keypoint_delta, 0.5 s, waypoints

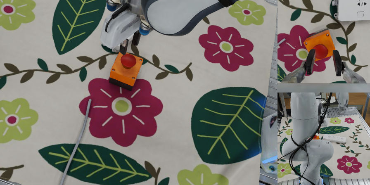R 79 605 481, 0 100 -3, 66 3 75, 35. Camera 729, 15 86 49, 99 -17 0

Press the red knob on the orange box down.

R506508480500502514502499499
